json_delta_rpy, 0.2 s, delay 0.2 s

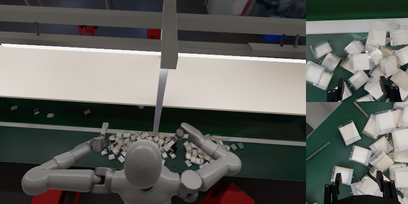R 291 -156 102, -30 28 -91, 66 75 1, 62. L 315 340 142, 42 1 -91, 3 -100 0, 63. Camera -86 -28 1371, 55 3 -84, 7 -100 2

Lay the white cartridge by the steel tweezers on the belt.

{"right": {"position": {"x": -15.8, "y": 8.7, "z": -7.5}, "rotation": {"roll": -0.4, "pitch": -0.5, "yaw": 4.4}}, "left": {"grip": 0.90}}
